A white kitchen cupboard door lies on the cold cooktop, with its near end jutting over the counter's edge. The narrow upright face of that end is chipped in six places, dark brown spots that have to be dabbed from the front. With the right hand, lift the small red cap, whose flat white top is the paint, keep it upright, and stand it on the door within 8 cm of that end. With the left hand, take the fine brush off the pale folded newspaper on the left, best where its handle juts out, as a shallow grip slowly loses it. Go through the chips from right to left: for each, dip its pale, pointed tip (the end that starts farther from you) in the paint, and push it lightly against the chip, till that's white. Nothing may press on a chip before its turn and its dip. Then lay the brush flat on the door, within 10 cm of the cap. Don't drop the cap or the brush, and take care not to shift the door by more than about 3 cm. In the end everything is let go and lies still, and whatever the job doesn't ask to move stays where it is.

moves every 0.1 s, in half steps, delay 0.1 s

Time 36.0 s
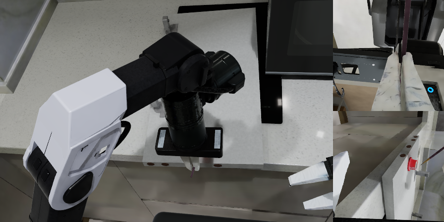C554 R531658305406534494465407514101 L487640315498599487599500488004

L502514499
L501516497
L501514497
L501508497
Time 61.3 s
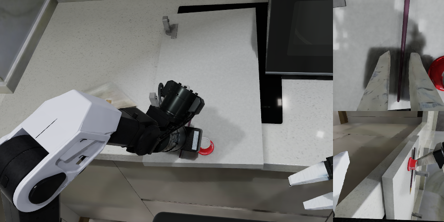C554 R531658305406534494465407514101 L479664346515587547596500471019

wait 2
L499474498
L499450496
L494420489504500499526
L491406482503500497526
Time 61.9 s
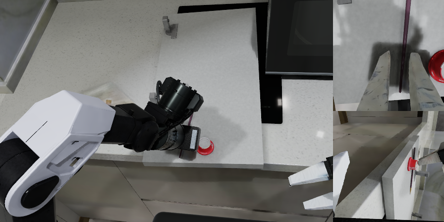C554 R531658305406534494465407514101 L478660345513588546596500471025

L486410475502500499515
L488418475
L494452483
L498480494
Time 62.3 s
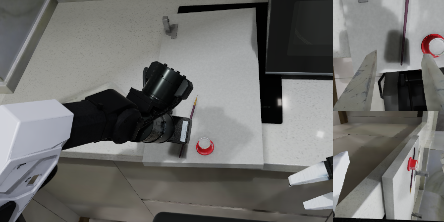C554 R531658305406534494465407514101 L476644341514587547596500471044

hold
hold
hold
hold
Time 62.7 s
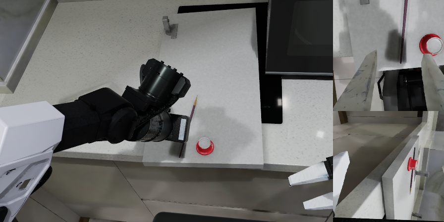C554 R531658305406534494465407514101 L476643340515587547596500471044

hold
hold
hold
hold
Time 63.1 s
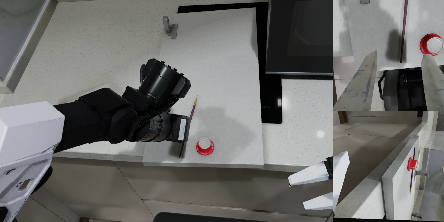C554 R531658305406534494465407514101 L476643340514587547596500471044

hold
hold
hold
hold
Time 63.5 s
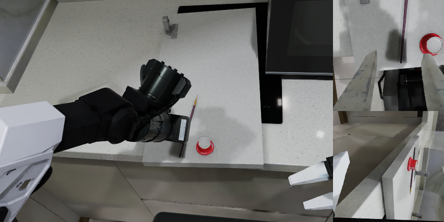C554 R531658305406534494465407514101 L476643340514587547596500471044

hold
